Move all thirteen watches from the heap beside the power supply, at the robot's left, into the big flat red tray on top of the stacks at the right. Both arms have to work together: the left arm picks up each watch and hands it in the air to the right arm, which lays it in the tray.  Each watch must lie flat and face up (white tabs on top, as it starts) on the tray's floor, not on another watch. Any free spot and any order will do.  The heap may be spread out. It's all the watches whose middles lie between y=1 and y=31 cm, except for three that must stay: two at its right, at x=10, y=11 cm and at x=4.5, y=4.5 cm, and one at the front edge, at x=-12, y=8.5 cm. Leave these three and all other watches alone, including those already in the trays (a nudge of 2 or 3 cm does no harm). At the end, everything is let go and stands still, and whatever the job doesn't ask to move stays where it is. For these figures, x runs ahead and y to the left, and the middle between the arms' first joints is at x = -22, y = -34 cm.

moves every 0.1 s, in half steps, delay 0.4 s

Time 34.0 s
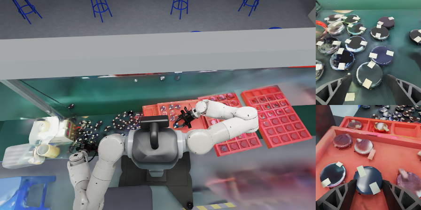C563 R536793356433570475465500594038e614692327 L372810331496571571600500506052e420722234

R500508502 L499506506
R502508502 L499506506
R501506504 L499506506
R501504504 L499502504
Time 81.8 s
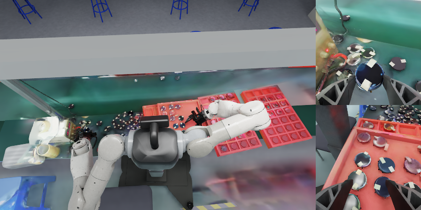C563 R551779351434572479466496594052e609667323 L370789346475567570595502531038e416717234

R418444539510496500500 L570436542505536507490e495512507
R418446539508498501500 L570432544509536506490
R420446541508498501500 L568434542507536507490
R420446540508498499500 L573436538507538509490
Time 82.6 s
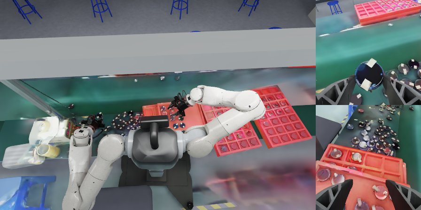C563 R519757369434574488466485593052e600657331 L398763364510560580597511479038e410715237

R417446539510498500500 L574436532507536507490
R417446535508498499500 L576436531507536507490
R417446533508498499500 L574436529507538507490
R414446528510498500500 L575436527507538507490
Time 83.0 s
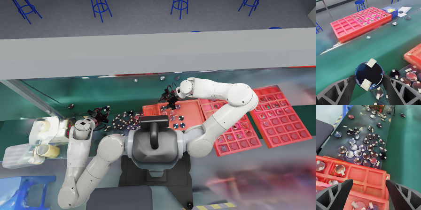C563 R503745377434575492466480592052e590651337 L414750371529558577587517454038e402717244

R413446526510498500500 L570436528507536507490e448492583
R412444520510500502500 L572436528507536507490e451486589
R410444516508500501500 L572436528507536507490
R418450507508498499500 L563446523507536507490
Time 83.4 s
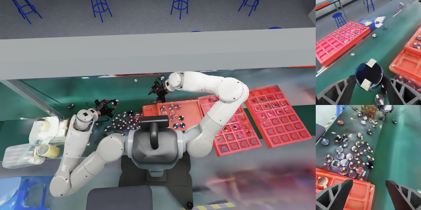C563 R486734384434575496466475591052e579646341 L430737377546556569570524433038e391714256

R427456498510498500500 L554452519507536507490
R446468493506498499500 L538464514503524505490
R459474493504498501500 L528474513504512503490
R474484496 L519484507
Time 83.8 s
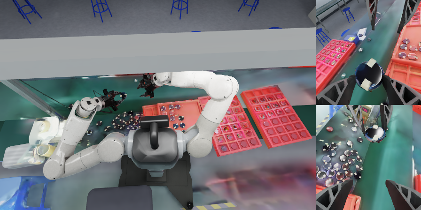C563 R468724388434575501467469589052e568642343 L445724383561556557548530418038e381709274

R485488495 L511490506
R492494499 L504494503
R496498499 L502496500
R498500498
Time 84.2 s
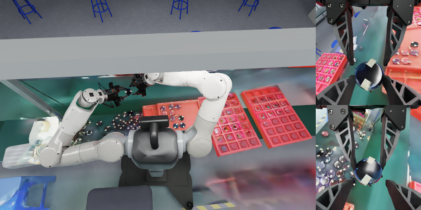C563 R458718387434575503466466588052e561640343 L453718385567557548534534412038e377702285

hold
hold
R498500498500500500460
R498500498500500500460
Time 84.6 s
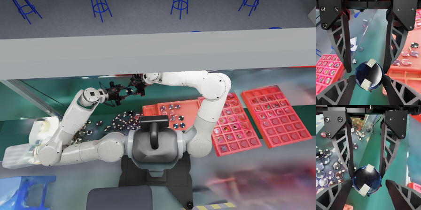C563 R457717387434575503466466588052e560639343 L454717386567557548534534412038e377701286

R498500498500500498462
R498500498500500500463
R498500500500500500463
R498500500500500500463
hold
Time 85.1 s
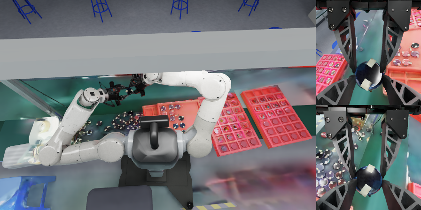C563 R457717387434575503466466588037e560639343 L454717386567557548534534413038e377701286

L500500500500500500521
L500498500500500500521
L500500500500500500518
hold
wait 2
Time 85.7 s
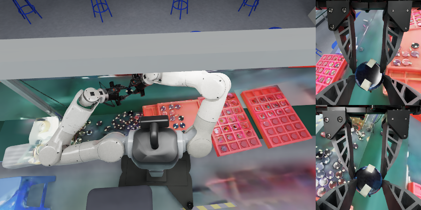C563 R457717387434575503466466588037e560639343 L454717386567556548534534413047e377701286

R511502510e508502501
R539510537502502502490e525510506
R580524568503506505490e549522510
R625548590501510504490e569534511
R663576590497510504490e583546512
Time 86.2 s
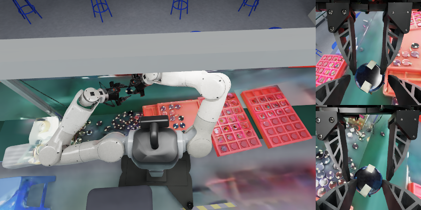C563 R457717387434575503466466588037e560640343 L454717386567556548534535413057e377701286

R699610573494510501490e594558507
R725642537488508496490e600568498
R735668488481506495490e599576490
R727680436475502494490e595580479
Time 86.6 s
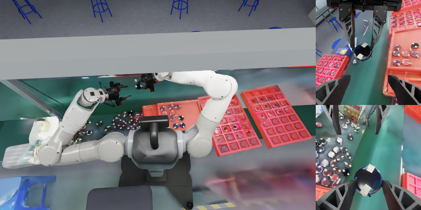C563 R475723401432573507469462587037e570645345 L454717386567556548534535413057e377701286

R712682385468500495490e588582470
R683666348464496498490e577578464
R650642328464494500490e563570462
R613610334469494503490e549558461
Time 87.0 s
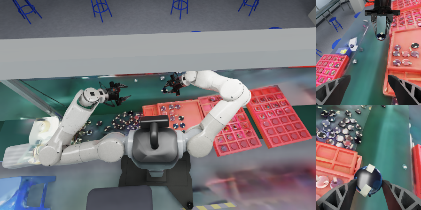C563 R526756403434575501470472591037e592660343 L454717386567556548534534413057e377701286

R576576361475496504490e536542467
R541542412484498501490e520526479
R516516464492500501490e508510491
R502504490
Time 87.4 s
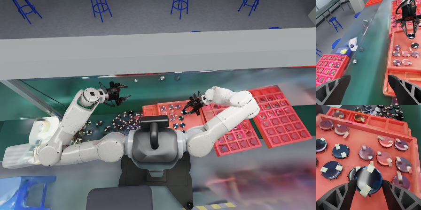C563 R557785371434573481466494594037e605673337 L454717386567556548534534413057e377701286

hold
hold
hold
hold
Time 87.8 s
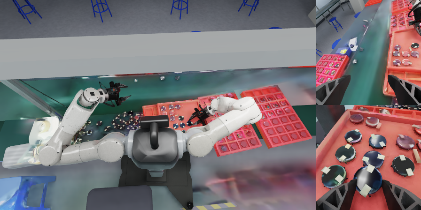C563 R562790360434571475465500594037e608678333 L454717386567556548534534413057e377701286

L487506508499494496500e501504494
L448526532496478487500e506518475
L394558553494456477500e512536451
L340602559491434470500e522548427
L293650537485418467500e535552409
L263698487479408470500e550548397
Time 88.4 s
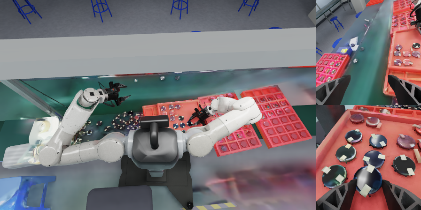C563 R562791360434571475465500594037e609678333 L452718387566555551539533414057e378703284

L257736425474402475500e562540393
L363646435482444487500e539520437
L381648397479446490500e542512442
L356686342475428494500e561512425
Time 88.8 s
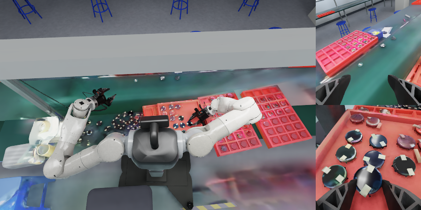C563 R562791360434571475465500594037e609678333 L416742396544548576581515443057e383711269

L406646369477450492500e545508447
L439604380482462497500e539502462
L438606362480456499500e543502459
L459598370480464497500e538500466
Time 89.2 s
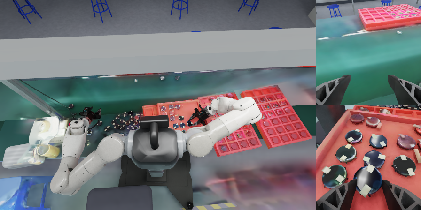C563 R562791360434571475465500594037e609678333 L376786371501561579600500499057e394716252

L487530455494488501500e514500488
L497504493
hold
L499498504
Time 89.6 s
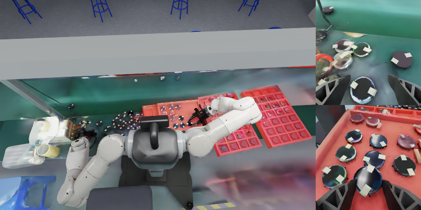C563 R562791359434571475465500594037e609678333 L366805349484570570597500523057e402717243

L499498504
L499498504
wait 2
R500504500 L500504502502500500494
R500506500 L499508504502500500494
R502508502 L500512502
R501508504 L498510502
R501508504e510514489 L498508502
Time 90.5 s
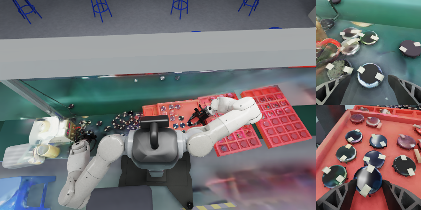C563 R562791359434570475465501594037e609678333 L365807346481570569597500526055e404718242

R502508502e512516486 L500508502e506516501
R501508504 L500510502e508516501
R502508502 L500512500
R502508502 L500510500
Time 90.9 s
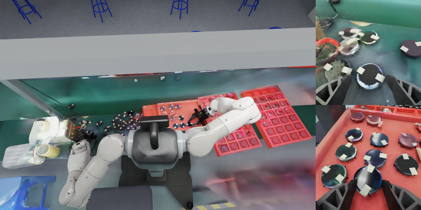C563 R562792359434570475465501594037e609679334 L365809347481570569596500526052e404719243

R502506502 L500510502
R501508504 L500510502
R501508504e505512493 L500510502
R502506502e508512491 L500508502
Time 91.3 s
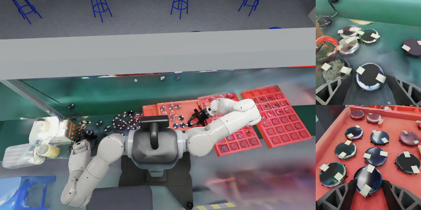C563 R562794359434570475465501594037e610682332 L364811347481570569596500526052e404721244

L500504500
hold
hold
hold
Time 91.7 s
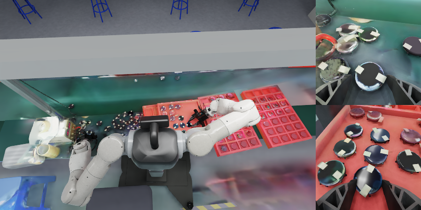C563 R562795359434570475465501594037e610683332 L364812348481570569596500526052e404722244

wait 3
R500500502500500500515 L498500500498500500460
R500502500500500500515 L498500500498500500460
R500500500500500500513 L498498502500500500461
L500498500500500500462
R500490502 L500488500500500500462
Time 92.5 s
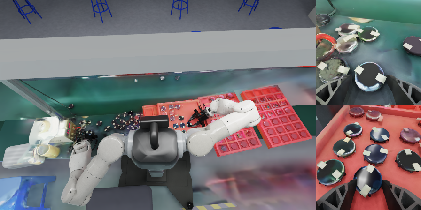C563 R562795359434571475465500594038e611684332 L364813348481571568597500526039e404722244

R500484500 L500478500
R500472500e513494470 L503452496
R502462500e514490462 L506434491
R478452511504500501500 L523422506504510501490
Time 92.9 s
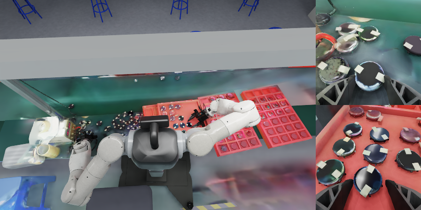C563 R562795360434571475465500594051e611684331 L364812347481571568597501526038e404721244

R457450515506500501500 L543418519504520503490
R430442521508500501500 L566422529505528505490e524490478
R415440526510498500500 L581428536507536505490e528504480
R406438531512498502500 L586428543509536506490
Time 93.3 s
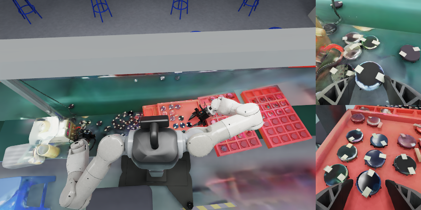C563 R561788360434571475465500594051e612681327 L365800347482570569597501524038e406717240

R405438533512498502500 L584426544509536506490
R407438533510498500500 L588428541509538506490e507504497
R407438535510498500500 L587428541509538508490e508518499
R407440533510498502500 L585426540509536506490
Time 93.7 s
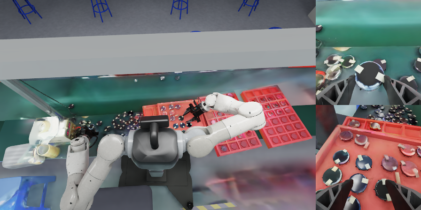C563 R546777366434572480466494594051e611675327 L380785353496567574600504501038e409714237

R408442531510498502500 L585426540509538508490
R408442531510498500500 L585430538509538508490e481516519
R408442531510498500500 L587432537507538507490e477526527
R408442529510498500500 L586426543509538508490
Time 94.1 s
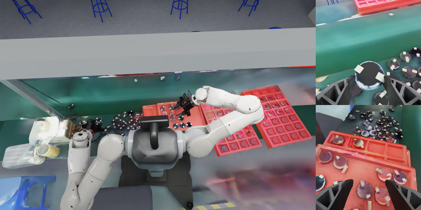C563 R527764373434573486466488593051e605668332 L397771361514562577596509475038e409714237

R408442527510498500500 L587426541509538508490
R406440529510498500500 L585428536509536506490
R406440529510498500500 L585428536509538508490
R407442525510498500500 L586430534509538508490
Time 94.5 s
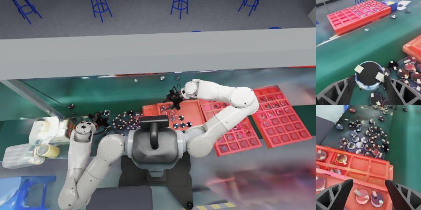C563 R511754379434574490466482592051e598661338 L413759368529560574587515454038e404716242

R405442523510500500500 L586430534509538508490
R404440517510500502500 L584430532509536508490
R403440512512498502500 L580430533509536508490
R414446506512498500500 L572438528509536508490
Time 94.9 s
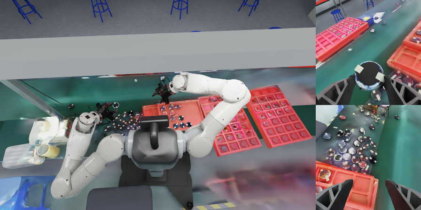C563 R490740386434575495466476591051e585654344 L432743376548557567568523431038e391714256

R423452499510500500500 L561446524509536508490
R442464496508500499500 L545462520505526505490
R457472493 L534472516504514503490
R474480496 L521482510
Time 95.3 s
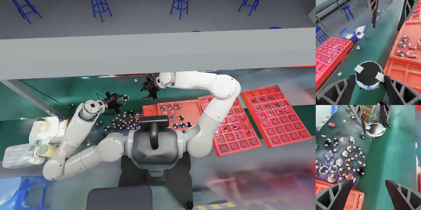C563 R471729388434575501466469589051e573648347 L450730383562556555546531417038e381708274

R484486497 L511488506
R492494499 L506494503
R496498499 L502496500
hold
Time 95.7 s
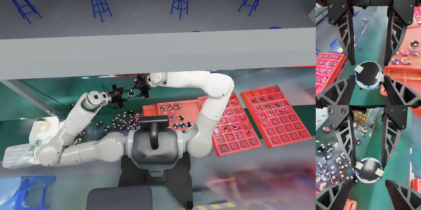C563 R462724387434575503466467588051e567645348 L457724385567556548534534412038e377702285

hold
hold
hold
hold
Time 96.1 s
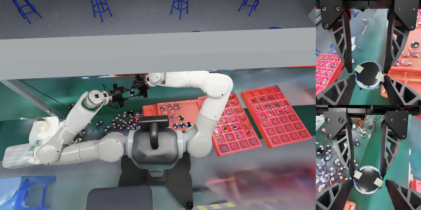C563 R461723387434575503466466588051e566645348 L458723386567556548534534412038e377701286

hold
hold
R500500498500500500460
R498502498500500500460
R498500500500500500462
R500500500502500500463
R500500500502500500463
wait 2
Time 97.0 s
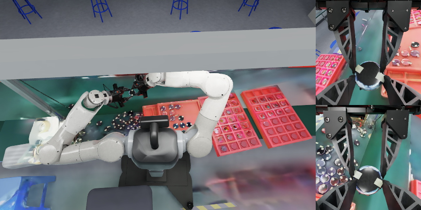C563 R461723387434575503466466588037e566645348 L458723386567556548534534412038e377701287

hold
L500498500500500500520
L500498500500500500520
L500500500500500500518
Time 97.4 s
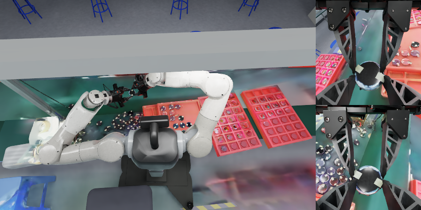C563 R461723387434575504466466588037e566645348 L458723386567556548534534412038e377701287

hold
hold
hold
R509502510498500502490e508506503
R533512536497502506490e525518508
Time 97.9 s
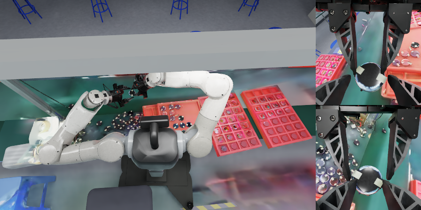C563 R461723387434575504466466587037e566645348 L458722386567556548534534412057e377701287

R574532567494504509490e548536516
R617560586490506511490e568554517
R662596588486508510490e581570515
R702636566483508505490e588584507
R731670526478506498490e592590495
